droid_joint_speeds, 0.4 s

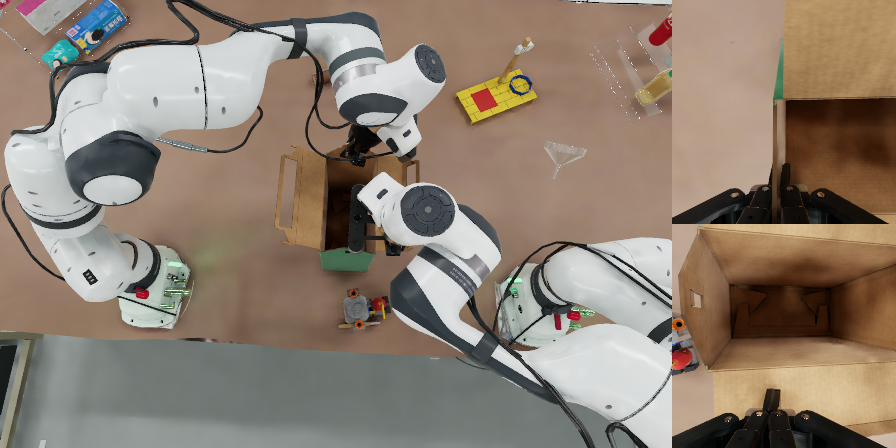R joints 10 -52 64 -137 37 111 -39, 83 -91 281, 20 0 -98, 98 2 20, 0. L joints -49 25 -22 -88 16 91 17, 266 10 255, -2 35 -94, -100 0 2, 4. Camera -145 23 1114, 26 0 -96, 5 -100 1

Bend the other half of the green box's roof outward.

[0.13, -0.09, -0.32, 0.24, 0.01, -0.18, 0.09, 1.00, 0.00, 0.00, 0.00, 0.00, 0.00, 0.00, 0.00, 1.00]
